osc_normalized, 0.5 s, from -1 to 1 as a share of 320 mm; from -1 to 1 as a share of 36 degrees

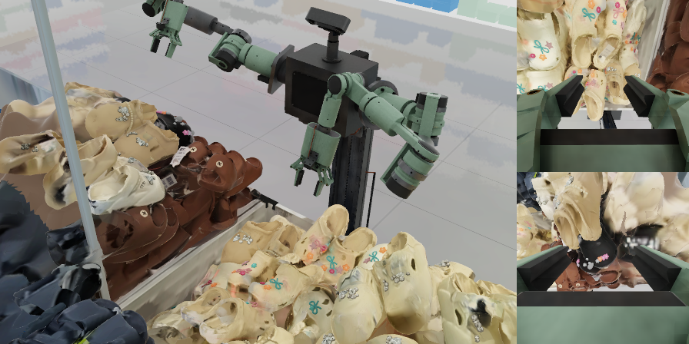R 284 -520 1427, 55 4 -84, -3 -100 -6, 75. L 373 235 1251, 18 -10 -98, 13 -98 12, 55. Camera 1489 1050 2248, -61 -55 -56, -67 74 0

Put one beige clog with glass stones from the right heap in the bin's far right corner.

[0.000, 0.000, 0.000, 0.000, 0.000, 0.000, -1.00, 0.040, 0.154, 0.137, -0.002, -0.004, 0.002, -0.48]
